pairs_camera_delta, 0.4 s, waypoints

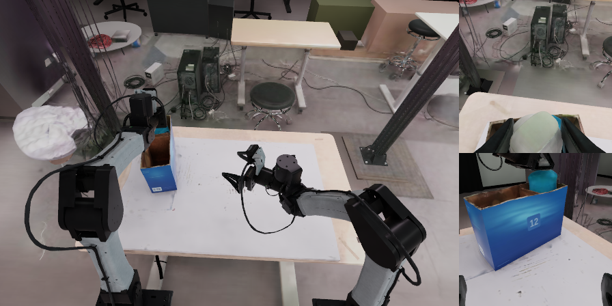R 14 38 775, -87 -33 37, 49 -65 58, 98. L -275 -150 866, -12 -44 89, 99 -8 9, 33. Camera 796, 2 -64 -77

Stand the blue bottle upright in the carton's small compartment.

R: position x=+0 y=+0 z=+0 | L: position x=+1 y=+21 z=+18 rotation rx=+0.5 ry=+0.3 rz=+0.4 grip=-33
